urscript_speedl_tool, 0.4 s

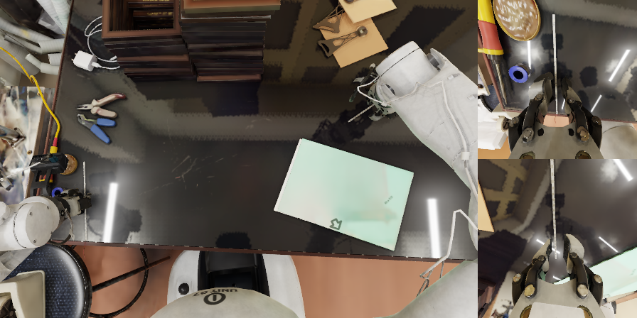R 360 742 287, 20 97 15, 56 1 -83, 22. L -390 759 46, -3 97 26, 99 -1 12, 14. Camera 775, 0 98 19, 100 0 0

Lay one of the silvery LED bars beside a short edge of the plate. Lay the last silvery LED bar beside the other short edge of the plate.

speedl(in_tool([-0.019, -0.010, -0.007, -0.01, 0.02, -0.01]), a=5) # right
rq_move(208) # right
speedl(in_tool([-0.002, -0.001, 0.003, 0.00, 0.00, 0.00]), a=5) # left
rq_move(225) # left
